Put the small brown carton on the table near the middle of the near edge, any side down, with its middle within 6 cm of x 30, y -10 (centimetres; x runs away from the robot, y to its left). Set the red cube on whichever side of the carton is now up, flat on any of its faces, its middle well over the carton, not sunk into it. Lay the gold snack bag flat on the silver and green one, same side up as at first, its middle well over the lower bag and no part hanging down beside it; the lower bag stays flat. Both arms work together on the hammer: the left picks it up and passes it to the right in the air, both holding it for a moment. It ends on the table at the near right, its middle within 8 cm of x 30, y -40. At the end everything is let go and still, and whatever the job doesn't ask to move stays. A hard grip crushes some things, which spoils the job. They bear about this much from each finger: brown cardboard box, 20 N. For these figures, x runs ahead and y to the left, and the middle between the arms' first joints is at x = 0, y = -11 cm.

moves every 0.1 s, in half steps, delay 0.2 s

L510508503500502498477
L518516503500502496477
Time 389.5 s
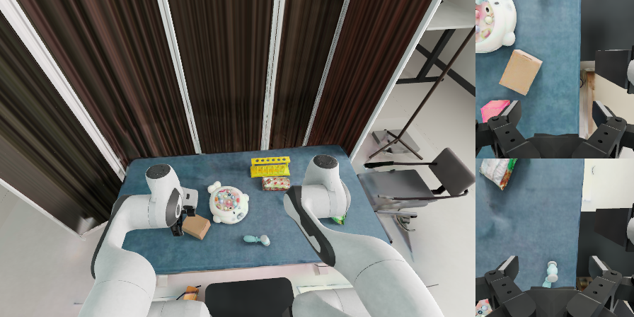C550 R560720357501600498508498400085e568632240 L438718349500600497503497400085e443632232

L538534507500504494480
L549544512501506492489
L539532509500504494500
L535530509501504492500
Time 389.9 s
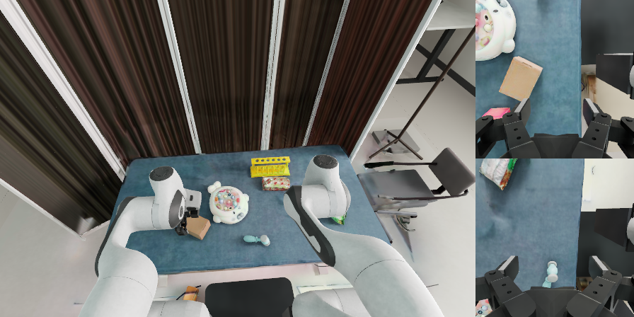C550 R560720357501600498508498400085e568632240 L443723349503600497501497400063e442631234

L543534510501504490500
L557550513501506490500
L533534511500504494500
L533526509500504494500
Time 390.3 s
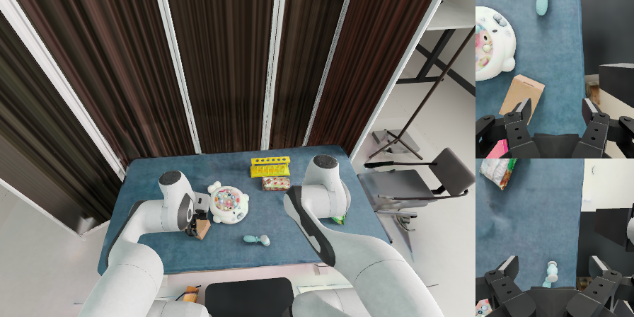C550 R560720357501600498508498400085e568632240 L452730351509600498497498400062e440629238

L542532507501504490500
L559550511499506490500
L535534509499504494500
L533528511500504494500
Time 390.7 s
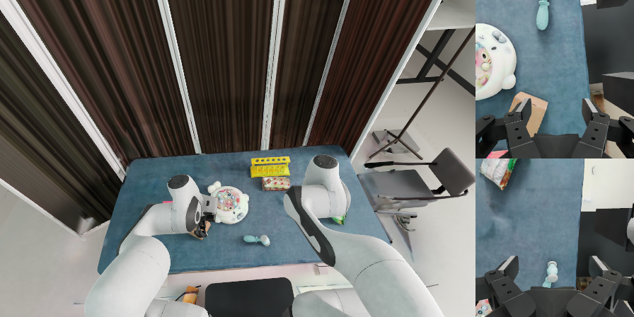C550 R560720357501600498508498400085e568632240 L461738353515599497493498400062e439627245

L543532512501506490500
L559552511499506490500
L535534511499502494500
L531524511500504494500
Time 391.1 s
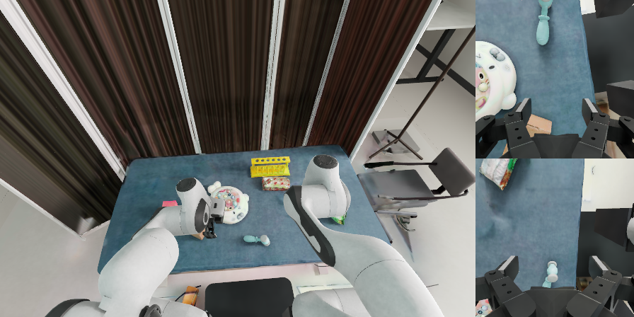C550 R560720357501600498508498400085e568632240 L470745355520598496489498401062e439625254

L541530509501506490500
L559550511499506488500
L535534511499502494500
L533524513500502494500
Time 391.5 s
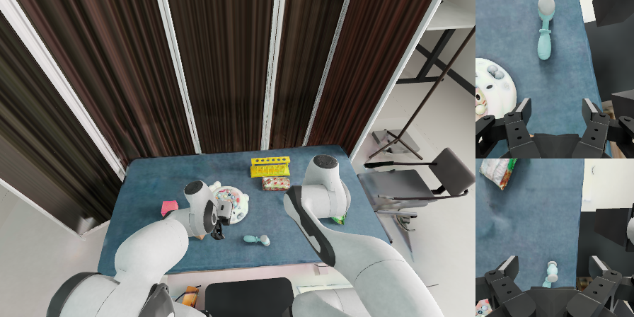C550 R560720357501600498508498400085e568632240 L478753356525597495485499401062e441624264

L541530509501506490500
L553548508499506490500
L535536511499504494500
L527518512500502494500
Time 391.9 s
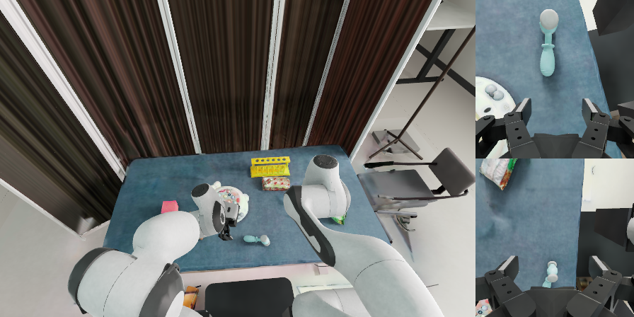C550 R560720357501600498508498400085e568632240 L487760358530595494482499402062e444624274

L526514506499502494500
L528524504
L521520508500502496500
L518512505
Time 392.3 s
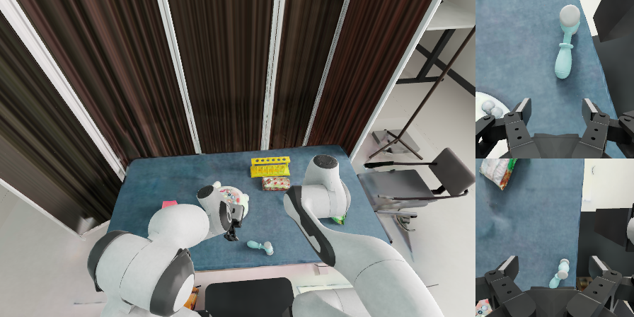C550 R560720357501600498508498400085e568632240 L492765359533594492480499402062e448626283

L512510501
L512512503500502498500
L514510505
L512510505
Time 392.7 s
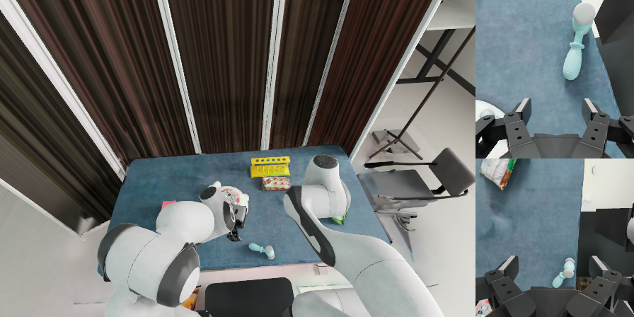C550 R560720357501600498508498400085e568632240 L496768360535593492479500402062e450627287

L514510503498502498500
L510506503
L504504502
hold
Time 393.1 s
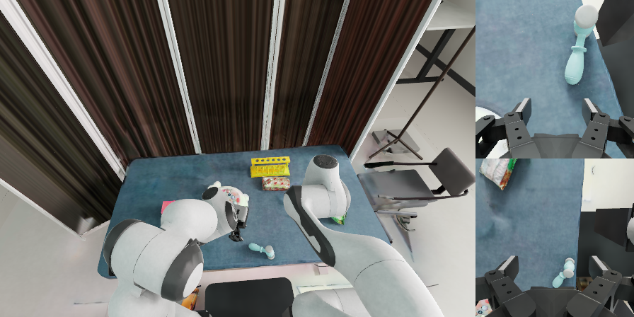C550 R560720357501600498508498400085e568632240 L498769360536593491478500403062e451627289

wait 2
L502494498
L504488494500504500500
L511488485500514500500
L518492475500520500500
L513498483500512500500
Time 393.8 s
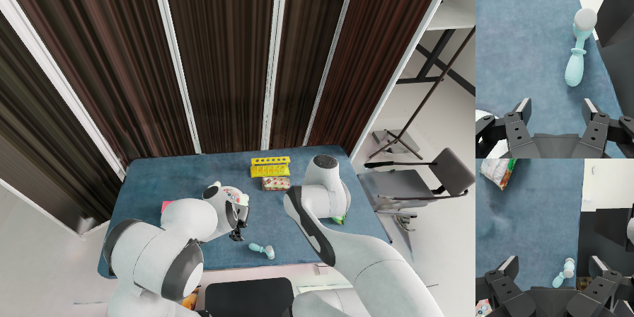C550 R560720357501600498508498400085e568632240 L499768360536593490475500403062e451627289

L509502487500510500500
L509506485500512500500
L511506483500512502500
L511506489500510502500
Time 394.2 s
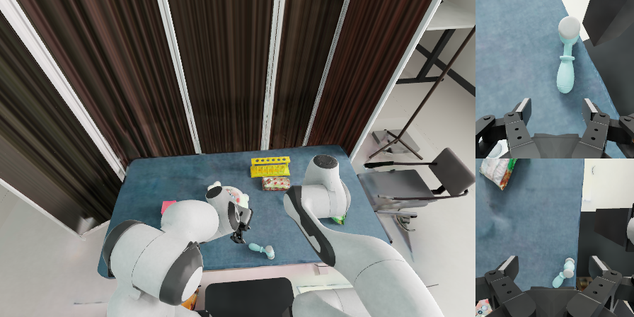C550 R560720357501600498508498400085e568632240 L501768356535593486465500407062e452627288

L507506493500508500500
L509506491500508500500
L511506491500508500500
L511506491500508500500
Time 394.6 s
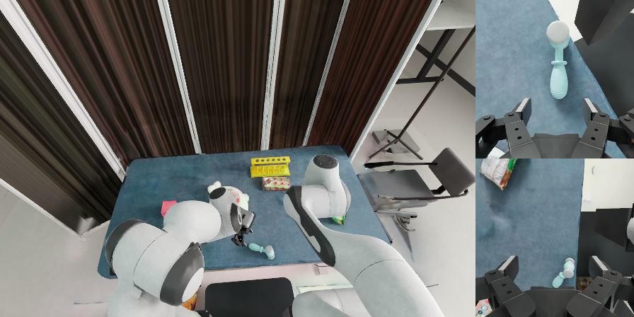C550 R560720357501600498508498400085e568632240 L503769354534593484458500409062e452627288

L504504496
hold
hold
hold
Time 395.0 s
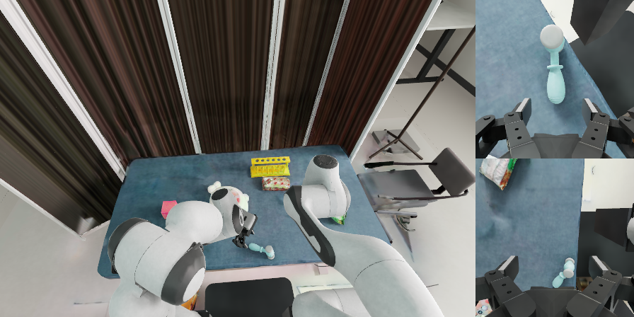C550 R560720357501600498508498400085e568632240 L505770352533593483454500411062e453628289

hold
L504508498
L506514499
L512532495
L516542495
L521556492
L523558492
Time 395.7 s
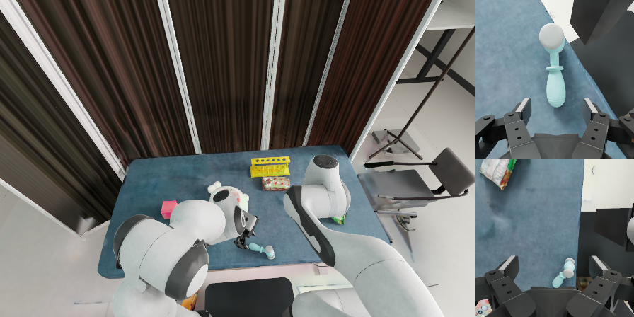C550 R560720357501600498508498400085e568632240 L506774351533593482454499411062e455629292

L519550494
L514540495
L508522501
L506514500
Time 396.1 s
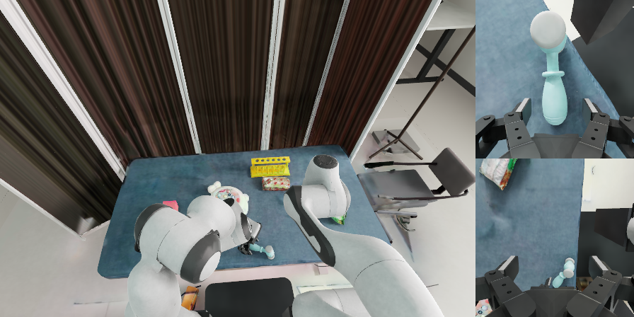C550 R560720357501600498508498400085e568632240 L510785349533593482454499411062e461633300

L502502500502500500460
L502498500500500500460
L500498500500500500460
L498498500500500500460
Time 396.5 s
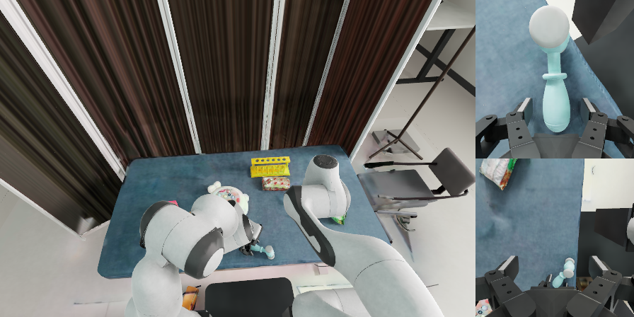C550 R560720357501600498508498400085e568632240 L511788349533593482454500411054e462635303

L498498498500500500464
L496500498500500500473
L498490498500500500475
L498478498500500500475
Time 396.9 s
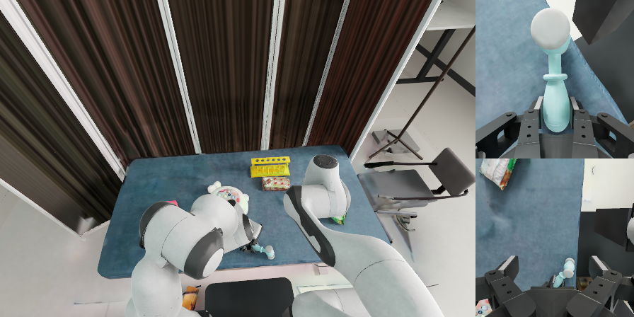C550 R560720357501600498508498400085e568632240 L511787349533593483454500411029e462635302

L498452500500500500475
L500434500
L498426498
L498428498
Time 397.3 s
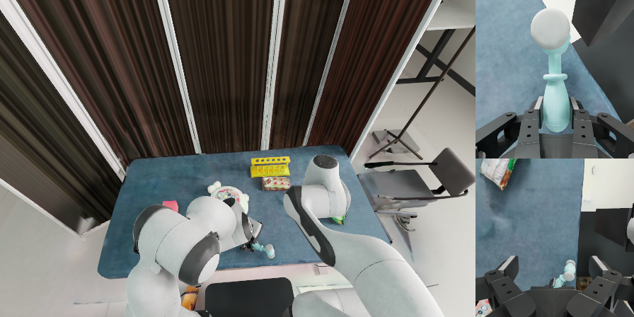C550 R560720357501600498508498400085e568632240 L511781349533593482454500411029e459632297

L498450500
L500468500
L500490500
L498496500
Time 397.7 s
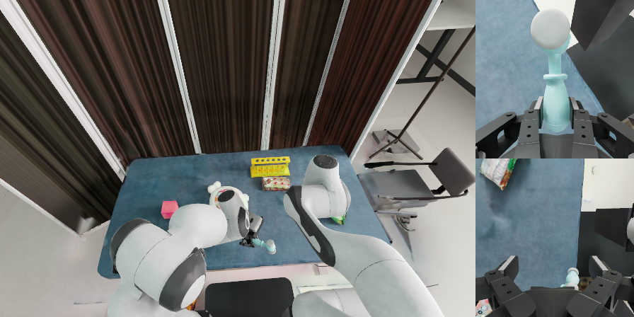C550 R560720357501600498508498400085e568632240 L511768349533593482454500411029e454627287

hold
hold
L500496500
L500496500
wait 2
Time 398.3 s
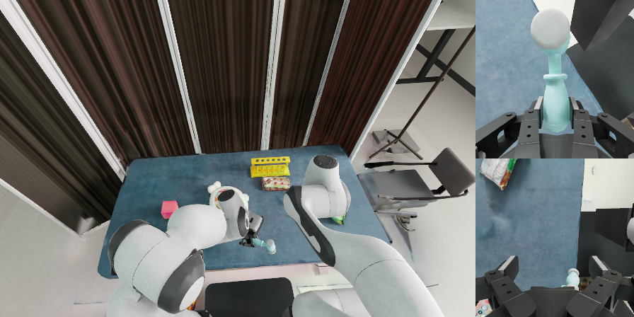C550 R560720357501600498508498400085e568632240 L511767349533593482454500411029e453627286

hold
R494504501500504502477 L497496514502500500490
R486508503500506504477 L494494526506498499490
R471518506501512508481 L488490549510498495490
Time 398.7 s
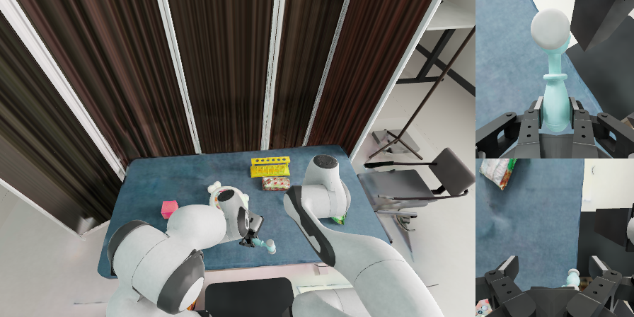C550 R560720357501600498507498400083e568631240 L511767349533593483454500411029e453627286

R463526507501516512490 L485488561513500493490
R471522506501512510500 L490492551511500493490
R467522507501516510500 L492492551511498493490
R455524508501522514500 L489492557513498493490
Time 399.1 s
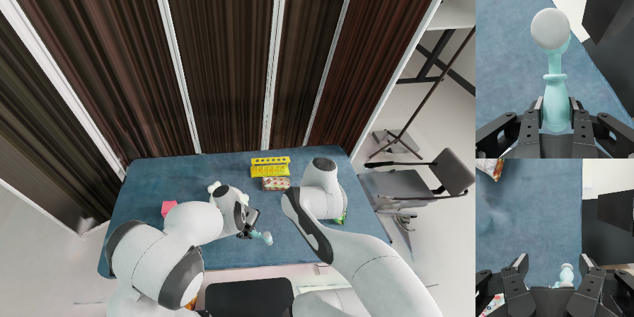C550 R555723357494600499499498400062e568631242 L508765359536593490455508411029e452627287

R455530506501518514500 L487490559511500493490
R453534510503520514500 L490494545506500495490
R445534511506526519500 L495496536506500497490
R457526506505516512500 L498496524506500497490
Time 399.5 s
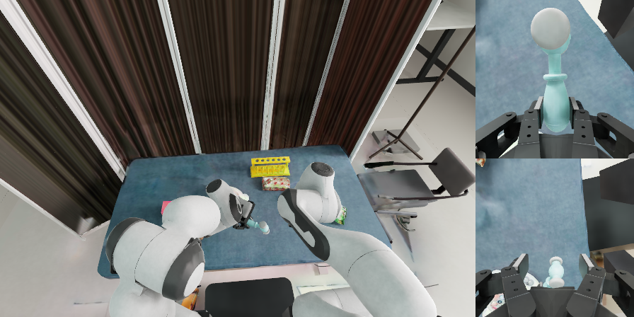C550 R547728359484599501484498401062e568630244 L505762370540591497456517412029e452628290

R465524505503514510500 L499500510
R465520509503520512500
R459526511505518512500
R476520504503510506500
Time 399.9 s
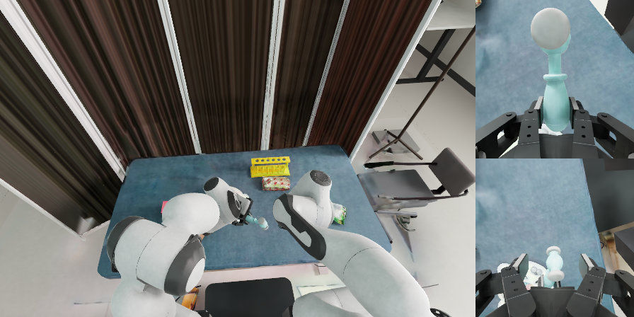C550 R538733360475597506470499405062e569629246 L504762374542591500456520412029e452628291

R482510504504508504500
R482510504504510504500
R480516504503508506500
R484514503502506504500
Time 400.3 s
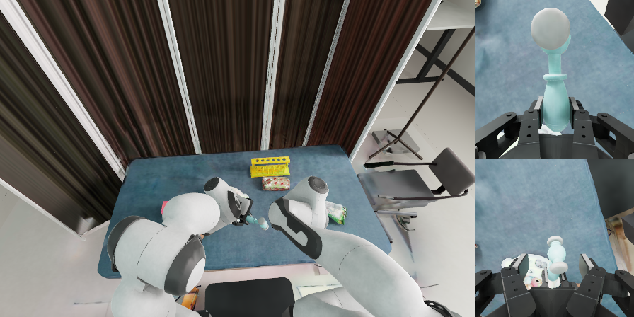C550 R532737361471595511462499407062e570628248 L504762374542591500456520412029e452628291

R488508505502506504500
R490504503502506502500
R488508503502504502500
R488510503502506504500
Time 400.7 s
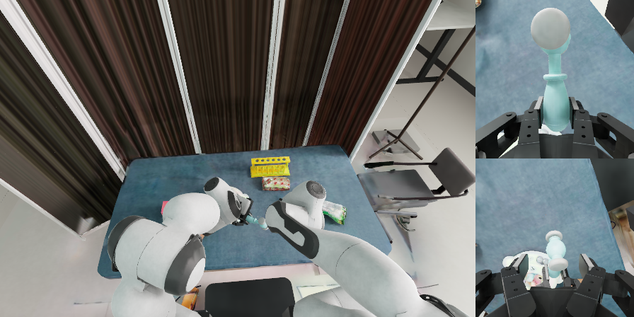C550 R529739362468594514458500409062e570628250 L504762374542591500456520412029e452628291

R488508503502506504500
R494506501e490500501
Re490500499
hold
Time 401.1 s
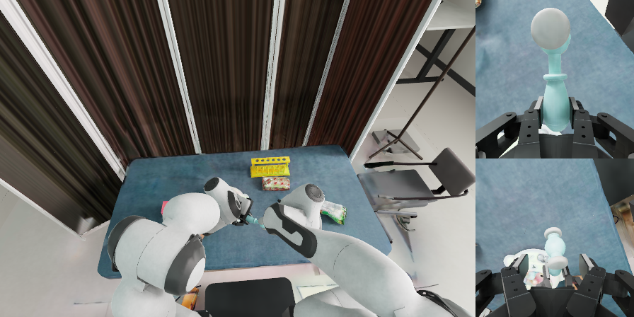C550 R527740362467593516454499411062e570628251 L504762374542591500456520412029e452628291

hold
hold
R498508502
R494516503
R485536507
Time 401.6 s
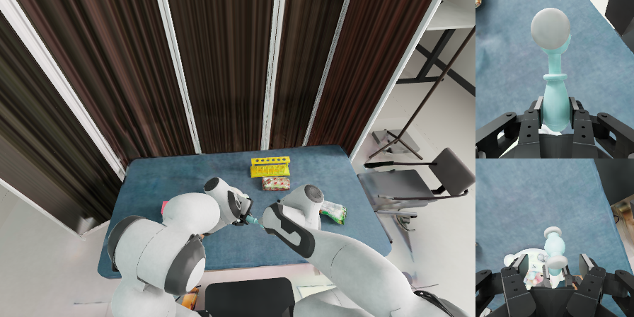C550 R527741362467593517454500411062e569627251 L504762374542591500456520412029e452628291

R481546508
R487536507
R491524507
R489518507
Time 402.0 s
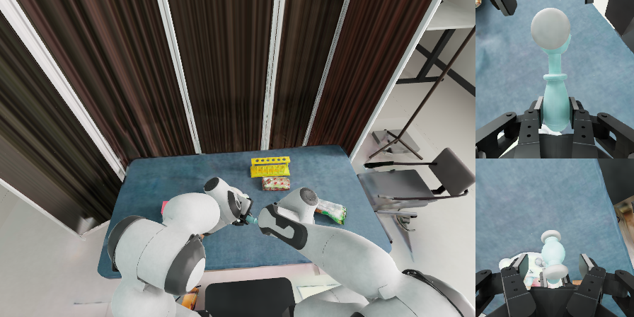C550 R525748363467593516454499411062e568625259 L504762374542591500456520412029e452628291

R488526505
R492524505
R494514505
R496506504
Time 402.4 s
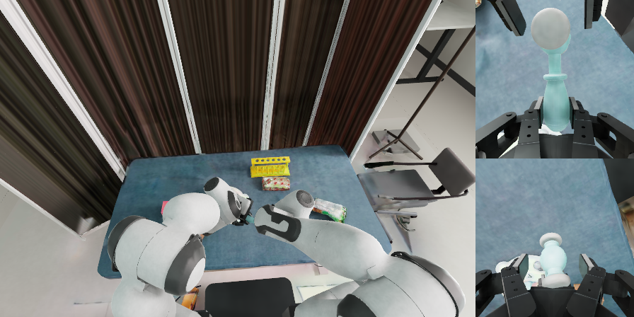C550 R523753364467593516454499411062e566624266 L504762374542591500456520412029e452628291

R496508504
R496510502
R496516504
R496512504
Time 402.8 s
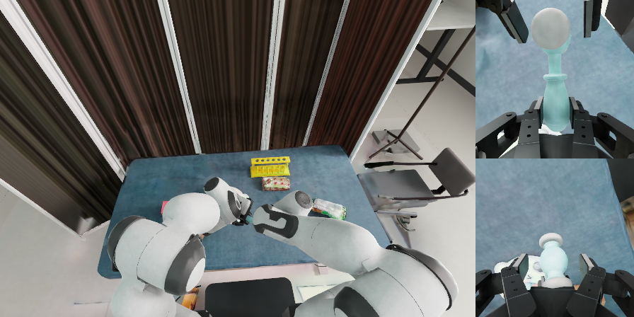C550 R522755364467593516454499411062e566624270 L504762374542591500456520412029e452628291

R496504504502500500460
R498498502502500500460
R500498500500500500460
R500498498500500500460
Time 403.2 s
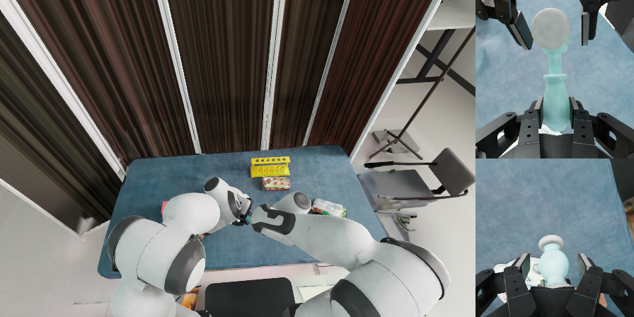C550 R521757365467593517454500411053e565624273 L504762374542591500456520412029e452628291

R500498500500500500464
R500498500500500500470
R500498500500500500470
R500498500500500500470
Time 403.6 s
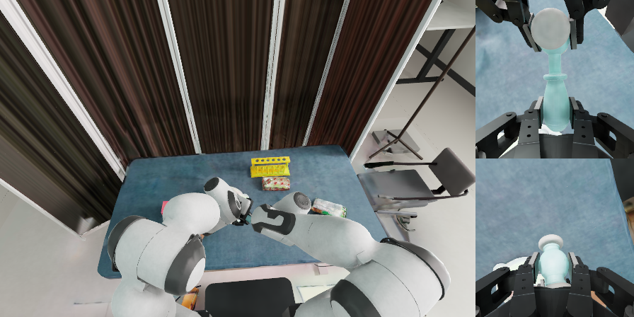C550 R521757365467593517455500411034e565624273 L504762374542591500456521412029e452628291

hold
hold
L498500500500500502540
L498498500500500502540
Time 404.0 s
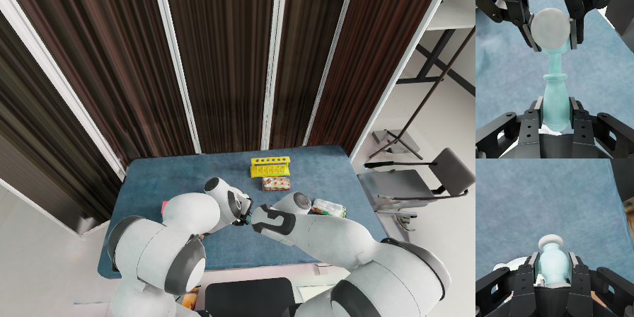C550 R521757365467593517454500411034e565624272 L504762374542591500456521412029e452628291

L498498500500500500540
L500498500500500500540
R502504500 L494486500500500500539
L488474499500500500530
